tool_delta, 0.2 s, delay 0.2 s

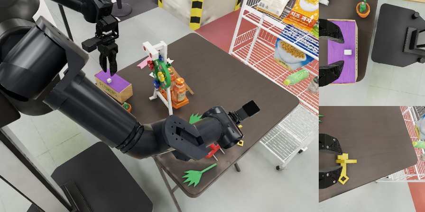R 322 896 592, 42 80 44, 48 22 -85, 26. L -251 843 885, -11 99 -13, -76 0 65, 45. Camera 820, 0 78 63, 100 0 0

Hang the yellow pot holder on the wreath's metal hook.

R502503507500500500474 L500500500500500500501
